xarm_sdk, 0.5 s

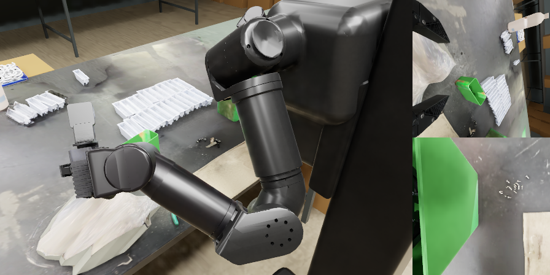R 482 -218 49, 9 10 -99, -6 99 9, 11. L 263 447 205, 75 -30 -59, -37 -93 0, 103. Camera -404 630 740, 64 -50 -58, -62 -79 0
right.set_servo_cartesian([482.4, -218.0, 49.3, 174.5, 5.5, -177.2])
right.set_gripper_position(95)
left.set_servo_cartesian([262.7, 447.2, 205.2, 179.6, -53.5, -21.2])
left.set_gripper_position(850)

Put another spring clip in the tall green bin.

right.set_servo_cartesian([481.2, -220.3, 43.8, 174.6, 5.0, -177.2])
right.set_gripper_position(189)
